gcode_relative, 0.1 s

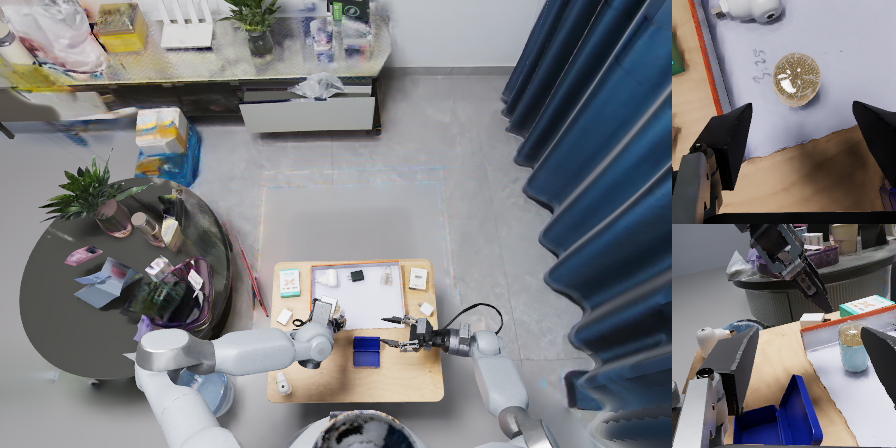R 377 -91 155, 19 98 -7, 96 -20 -18, 63. L 436 64 118, 48 -13 -87, -25 -97 1, 65. Camera 64 20 1535, 43 2 -90, 0 -100 -2

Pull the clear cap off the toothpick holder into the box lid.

T1 G91 G1 X4.1 Y3.3 Z5.4 A1.5 B0.6 C-0.8 S63.5
T2 G91 G1 X0.0 Y0.0 Z0.0 A0.0 B0.0 C0.0 S63.7
